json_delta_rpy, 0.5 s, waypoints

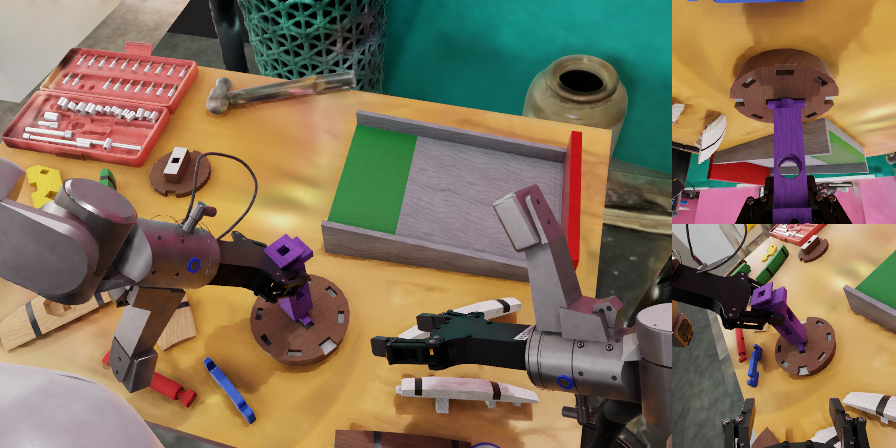R 342 -164 127, 24 85 -47, 71 -49 -51, 70. L 406 -26 120, 50 -40 -77, 62 78 0, 28. Camera 12 -202 725, 60 17 -78, 19 -98 -8

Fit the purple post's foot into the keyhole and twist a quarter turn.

{"right": {"position": {"x": 0.0, "y": 0.0, "z": 0.1}, "rotation": {"roll": 0.0, "pitch": -0.1, "yaw": -0.1}}, "left": {"position": {"x": -0.9, "y": -0.5, "z": -9.3}, "rotation": {"roll": -0.1, "pitch": 0.0, "yaw": 6.5}, "grip": 0.00}}
